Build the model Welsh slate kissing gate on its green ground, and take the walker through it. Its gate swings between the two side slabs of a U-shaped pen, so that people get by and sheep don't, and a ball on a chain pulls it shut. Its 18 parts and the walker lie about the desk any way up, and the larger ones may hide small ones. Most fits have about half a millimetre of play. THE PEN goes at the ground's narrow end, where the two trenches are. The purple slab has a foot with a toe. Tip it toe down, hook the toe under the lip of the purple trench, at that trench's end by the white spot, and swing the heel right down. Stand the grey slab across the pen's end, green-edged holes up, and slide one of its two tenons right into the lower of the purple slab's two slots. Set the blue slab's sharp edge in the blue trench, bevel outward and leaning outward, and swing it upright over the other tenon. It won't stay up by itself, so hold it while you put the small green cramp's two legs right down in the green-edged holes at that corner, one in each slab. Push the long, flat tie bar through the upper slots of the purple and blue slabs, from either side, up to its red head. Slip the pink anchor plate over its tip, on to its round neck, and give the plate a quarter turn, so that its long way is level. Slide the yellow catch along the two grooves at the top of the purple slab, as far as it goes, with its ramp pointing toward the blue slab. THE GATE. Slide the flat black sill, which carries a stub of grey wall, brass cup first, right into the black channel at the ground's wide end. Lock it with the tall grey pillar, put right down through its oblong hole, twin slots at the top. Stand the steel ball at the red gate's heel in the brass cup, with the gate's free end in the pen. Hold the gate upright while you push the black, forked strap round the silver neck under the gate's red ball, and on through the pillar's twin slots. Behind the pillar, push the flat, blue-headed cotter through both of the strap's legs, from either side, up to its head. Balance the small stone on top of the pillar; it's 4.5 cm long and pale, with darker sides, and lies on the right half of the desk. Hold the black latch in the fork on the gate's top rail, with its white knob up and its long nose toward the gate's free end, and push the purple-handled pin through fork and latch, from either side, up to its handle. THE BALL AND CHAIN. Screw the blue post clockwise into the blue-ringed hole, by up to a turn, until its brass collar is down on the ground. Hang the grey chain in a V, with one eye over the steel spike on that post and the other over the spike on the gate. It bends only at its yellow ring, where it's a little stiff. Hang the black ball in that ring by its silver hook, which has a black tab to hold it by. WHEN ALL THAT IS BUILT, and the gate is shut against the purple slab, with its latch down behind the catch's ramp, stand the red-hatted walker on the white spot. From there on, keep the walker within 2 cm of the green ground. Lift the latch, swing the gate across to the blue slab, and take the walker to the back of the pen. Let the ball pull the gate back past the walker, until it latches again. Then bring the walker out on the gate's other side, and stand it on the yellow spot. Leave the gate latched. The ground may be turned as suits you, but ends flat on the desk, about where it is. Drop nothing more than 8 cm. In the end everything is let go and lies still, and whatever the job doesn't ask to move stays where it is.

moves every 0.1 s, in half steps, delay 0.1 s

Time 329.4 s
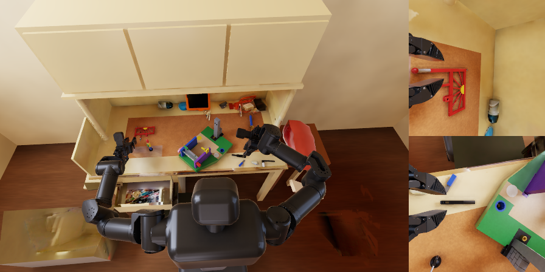C556 R557793418474597504517500599029e615727346 L375797449498552586600496505033e383748313

L504496503
L504496503
L504498503
hold
hold
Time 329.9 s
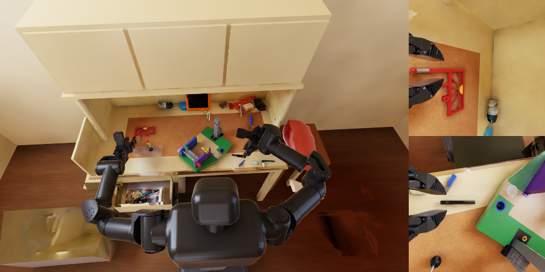C556 R557793418474597504517500599029e615727346 L375796449498551586600496505033e383749314

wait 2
L503518519502500504500
L505536536505500504500
L507544535
L499534528
L494524523
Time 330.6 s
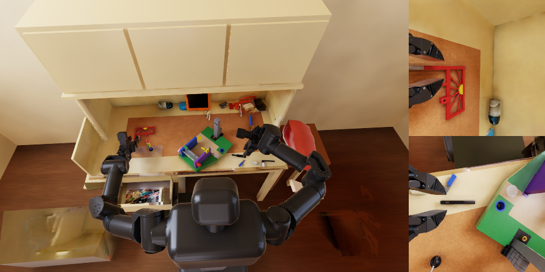C556 R557793418474597504517500599029e615727346 L376802455497549587600498504033e388752319

L496526522
L498518513
L497506504
L496498500
hold
